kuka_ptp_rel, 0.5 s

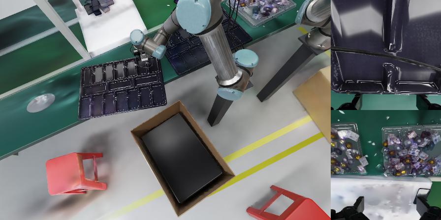R joints 44 -127 110 -96 -71 -42, 372 -373 425, 48 -3 -88, 0 100 -3, 87. L joints 126 -60 113 -159 -110 50, 468 699 7, 40 -12 -91, 29 96 0, 88. Camera -348 822 918, 38 -6 -92, -42 -90 -11

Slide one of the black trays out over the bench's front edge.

L: PTP_REL {A1 1.31, A2 -0.86, A3 1.08, A4 0.77, A5 -0.83, A6 3.39}
